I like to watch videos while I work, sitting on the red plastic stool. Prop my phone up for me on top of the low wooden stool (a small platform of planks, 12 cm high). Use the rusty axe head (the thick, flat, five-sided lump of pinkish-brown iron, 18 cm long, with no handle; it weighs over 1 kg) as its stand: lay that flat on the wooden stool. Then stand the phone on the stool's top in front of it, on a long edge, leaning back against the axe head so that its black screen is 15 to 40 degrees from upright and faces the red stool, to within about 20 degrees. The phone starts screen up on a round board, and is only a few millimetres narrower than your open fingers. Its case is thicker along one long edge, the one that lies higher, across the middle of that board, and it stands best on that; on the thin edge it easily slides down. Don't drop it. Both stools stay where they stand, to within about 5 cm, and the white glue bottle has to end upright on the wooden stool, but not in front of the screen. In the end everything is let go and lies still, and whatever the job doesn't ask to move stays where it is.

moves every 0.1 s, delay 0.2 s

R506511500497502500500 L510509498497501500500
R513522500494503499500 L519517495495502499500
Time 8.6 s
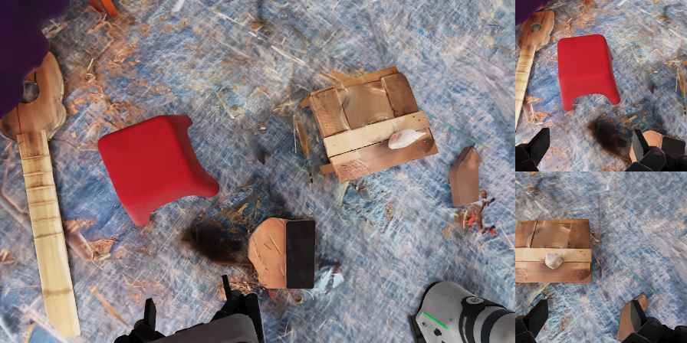C581 R640601263487588546596499529089e671552114 L489601221488589545596500526089e551551084

R520534500491505499500 L530526493492504499500
R526540500489507498500 L538530491490504499500
R529543501488507498500 L542531491490504498500
R530543502488508498500 L544531490490504498500
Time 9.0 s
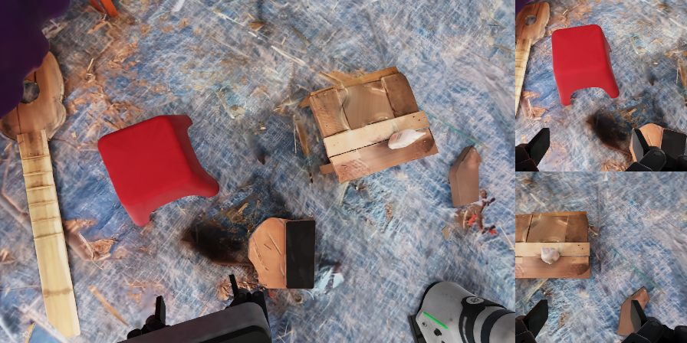C581 R643608262488591540596501526089e669549117 L494608219489592539597502523089e550551083

R530543503488508498500 L543531490490504497500
R530543504489508497500 L543531489490503497500
R530543505489508497500 L543532489490503497500
R530543505489508497500 L543532490490503498500
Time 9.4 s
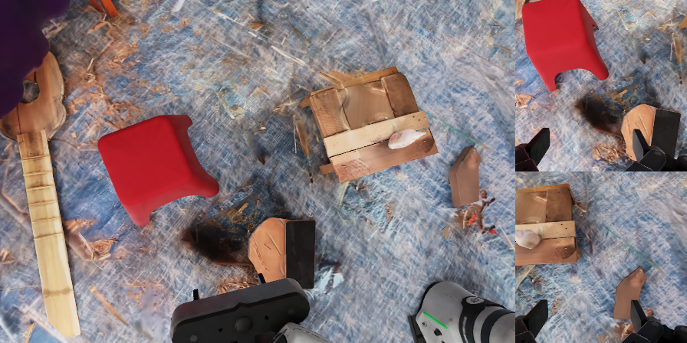C581 R650621261492596528598502520089e665542124 L505617217492595529598503518089e548551083

R530543505489507498500 L543533490490503498500
R529543506490507498500 L543533491489503498500
R528543507490507497500 L543533491488503497500
R528542507490507497500 L543533491488503497500
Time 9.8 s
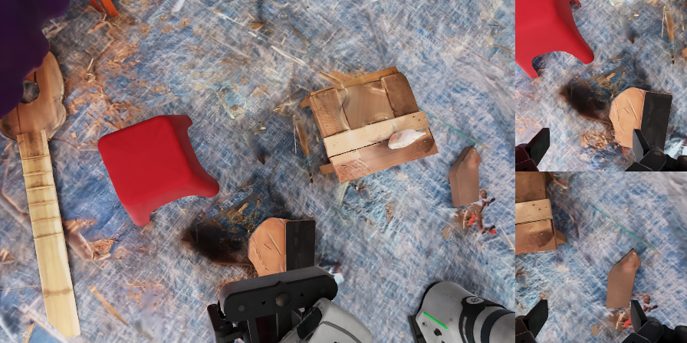C581 R658636261495599516599503512089e662533136 L517628213494598520599504513089e544549083

R527543508491507497500 L543534490487503497500
R526544508492506497500 L543535490487503498500
R525545508492506497500 L543535491488503498500
R522546507494505497500 L542536493488503498500
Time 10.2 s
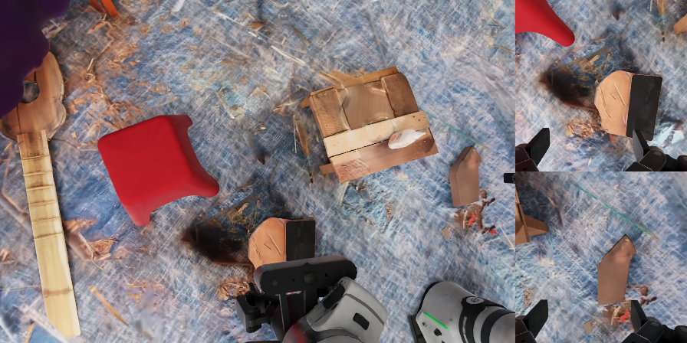C581 R664649261497600507600502507089e661527151 L528638210496600509600503508089e540544088

R520547508495504497500 L542537495489503498500
R518548507496504498500 L541538496490503498500
R514548507497503498500 L539540497491503498500e497467554
R510548507 L538542498491503498500
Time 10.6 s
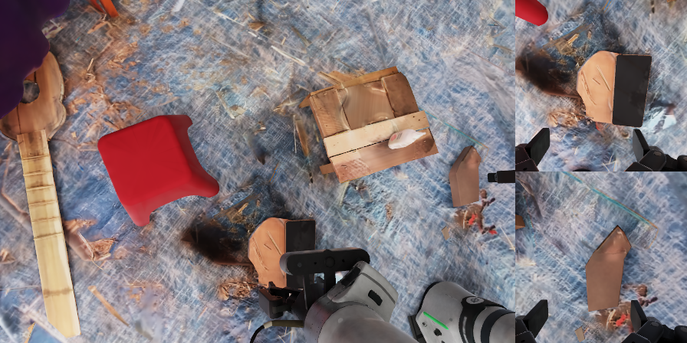C581 R667661261499600502600501503089e660524165 L537647207497600500600503504089e538537095

R506548507 L536543498491502498500
R503542507 L532545499492501498500
R503535506 L530547500493501498500
R503529506 L528549501494501498500
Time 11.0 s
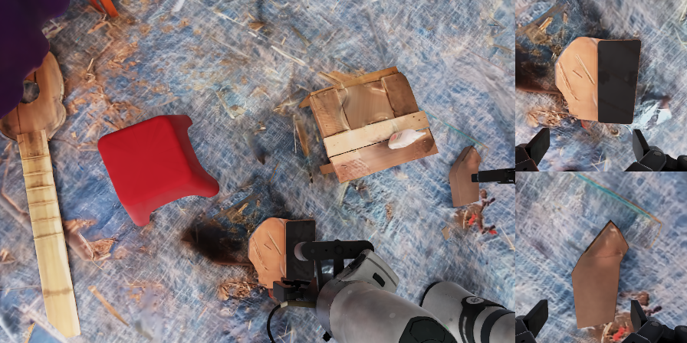C581 R669676261500600499600500501089e658524182 L545660205497600492600503499089e537529111

R504518507 L523549502496500498500
R504509507 L519546503497499498500
R504503507 L515541503497498498500
R503499507 L511535503498498498500
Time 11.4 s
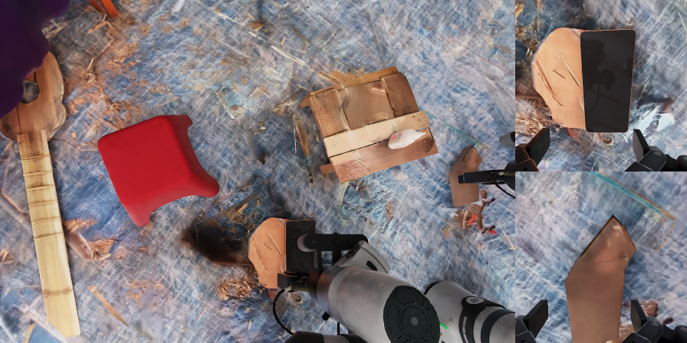C581 R669682261500600498600500501089e657525191 L548672205497599489600503497089e537525126

R502498507 L508528505
R502498506 L507522506
R502499505 L506518507
R501499503 L506515507
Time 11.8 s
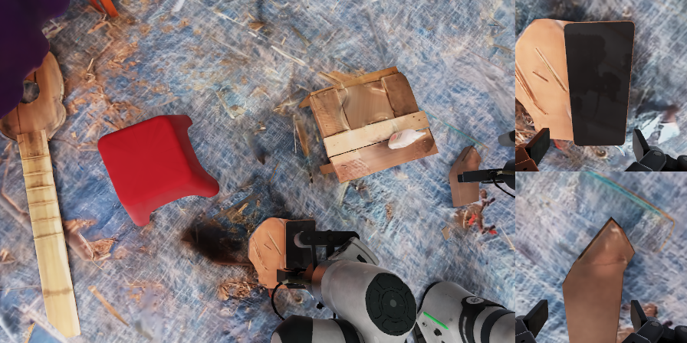C581 R670682262500600499600500501089e657525192 L550681204499599487600501498089e537523140

L506513507
L505513506
L505512506
L505512506
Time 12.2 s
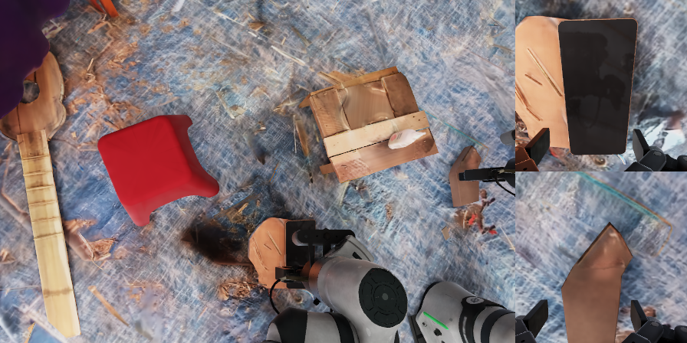C581 R670682263500600500600500502089e657525192 L550684204499599487600501498089e536524147

L506509506
L506506506
L506503507
L505502507
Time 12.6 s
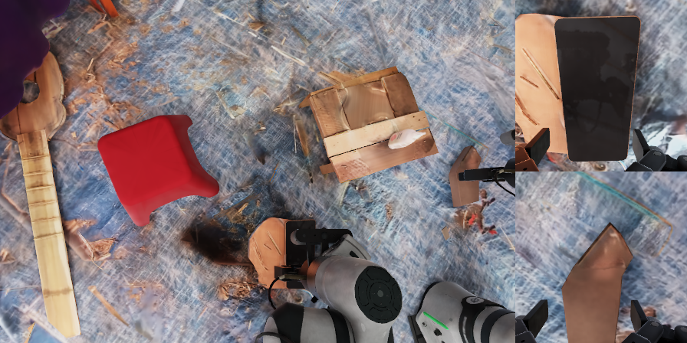C581 R670682263500600500600500502089e657525192 L550687204499599486600501498089e536524151

L504501507
L504501506
L504501505
L503501503
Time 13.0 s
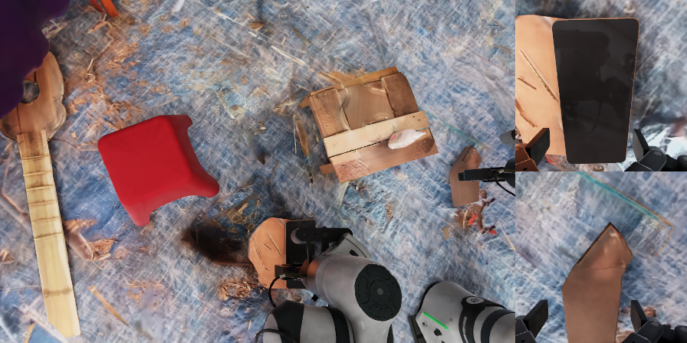C581 R670682263500600500600500502089e657525192 L551687205499599487600501499089e536524153

L502501501
hold
hold
hold
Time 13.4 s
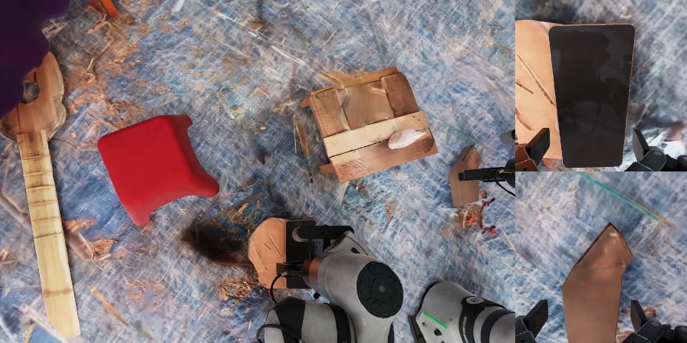C581 R670682263500600500600500502089e657525192 L551687206499599487600501499089e535524154

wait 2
R500503500 L498502501
R501506501 L497504503
R501507501 L497505503500500499500
R500509500 L498508501
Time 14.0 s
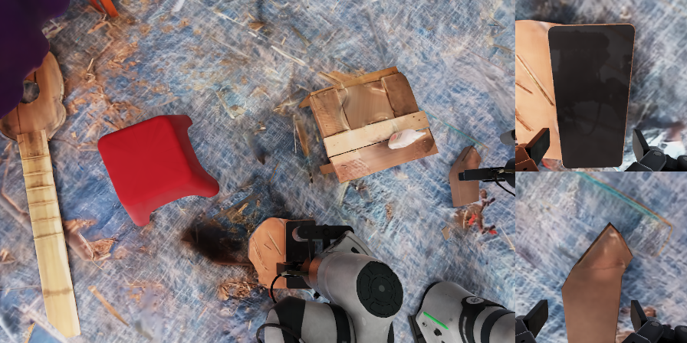C581 R670682263500600500600500501089e657525193 L551688206499599487600501499089e535524155

R499509500 L499510500
R499508501 L500509499
R499508501 L502509499
R499509501 L504509499
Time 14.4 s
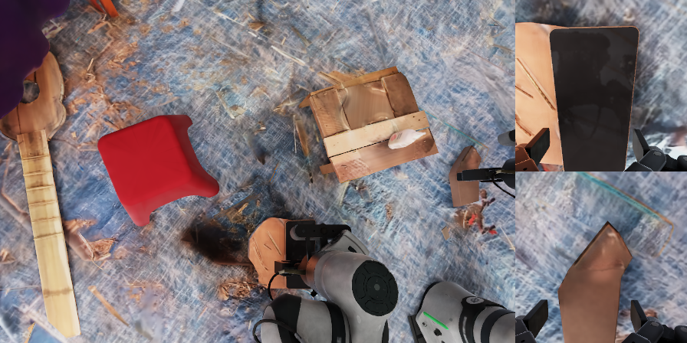C581 R670685262500600500600500501089e656526196 L550689206499599488600500499089e534525158

R498508501 L504507500
R497509501 L504506500500500501500
R497509501 L504506500500500503500
R497508501 L502505501500499503500
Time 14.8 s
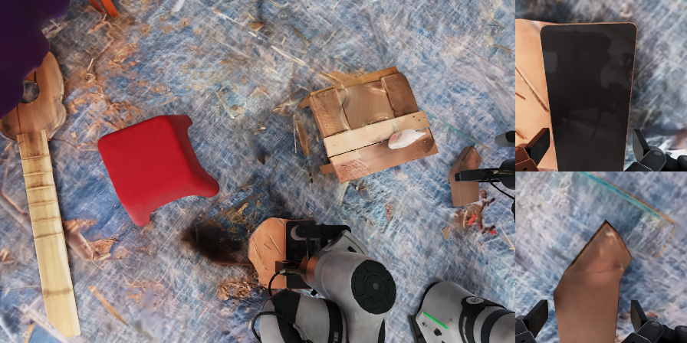C581 R671687262500600500600500501089e655526199 L552691206499599488600501499089e534526161

R497509501 L500505501500499506500
R497509501 L498506501500499509500
R497508501 L498505500499499509500
R498505501 L498504499498499508500
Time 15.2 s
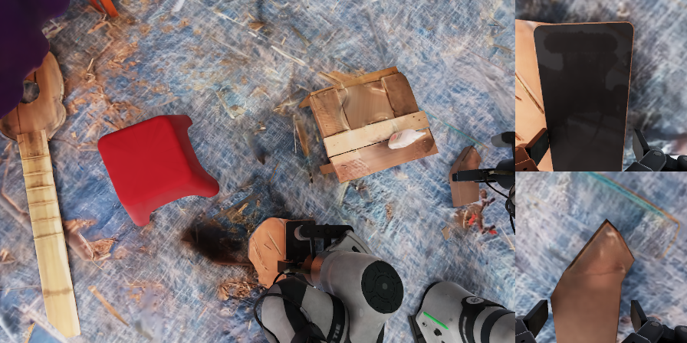C581 R671689262500600500600500501089e655527202 L552693206494599489600506498089e533526164

R498503501 L496503498498499507500
R498501501 L495501499498500505500
R498500501 L495500498498500504500
R498500501 L496500498498500503500
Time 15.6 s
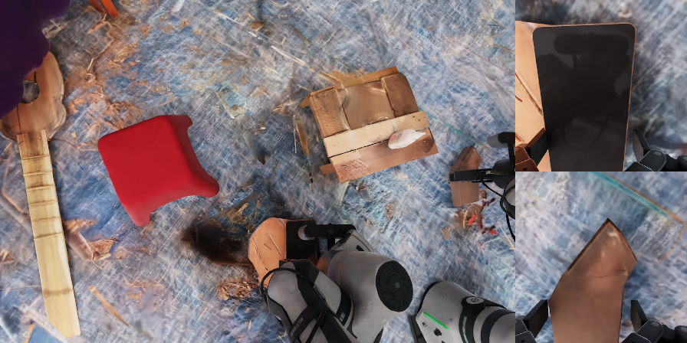C581 R670690263501600500600499501089e654528203 L552694206489599489599511499089e532527166

L496500498498500503500
L496499498498500503500
L496499498498500503500
L497499499
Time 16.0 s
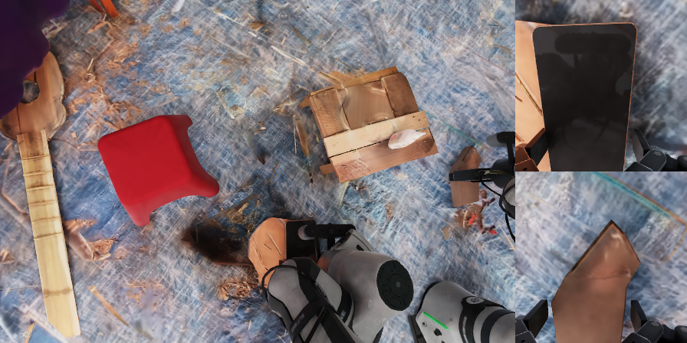C581 R670690263500600500600500502089e654528203 L552694206488599488599512500089e533527167

hold
hold
hold
hold
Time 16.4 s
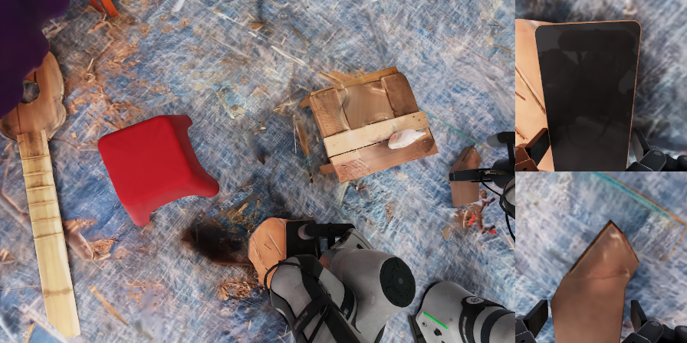C581 R670690263500600500600500502089e654528204 L551694206486598487599514499089e533527167

hold
R500500500500499500460 L500500500501500500460
R500500500500499500460 L500500500501500500460
R500500500500499500460 L500500500500500500460
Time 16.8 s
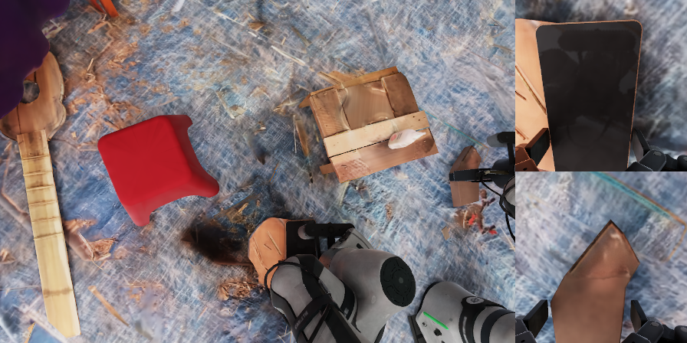C581 R670690263500600500600500502086e654528203 L551694206486598487599514499086e533527167

R500500500500500500460 L500500500500501500460
R500500500500500500460 L500500500500501500460
R500500500500500500460 L500500500500501500460
R500500500500500500460
